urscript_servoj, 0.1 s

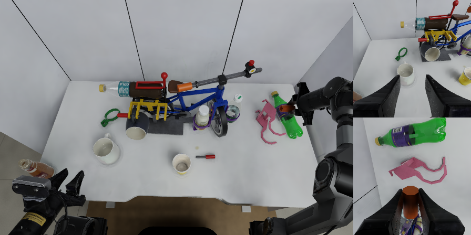R joints -19 103 -91 12 66 62, 406 -413 213, 33 9 -94, -94 -6 -34, 24. L joints -8 9 -34 1 58 -1, 128 292 292, 86 -11 -49, -12 -99 1, 40. Camera 1 -6 850, 49 2 -87, 3 -100 -1
servoj([-0.3368, 1.8016, -1.5825, 0.2135, 1.1440, 1.0767]) # right
rq_move(194) # right
servoj([-0.1360, 0.1609, -0.6008, 0.0096, 1.0036, -0.0141]) # left
rq_move(153) # left

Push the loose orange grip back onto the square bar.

servoj([-0.2990, 1.8603, -1.7782, 0.2977, 1.1328, 0.9890]) # right
rq_move(228) # right
rq_move(154) # left
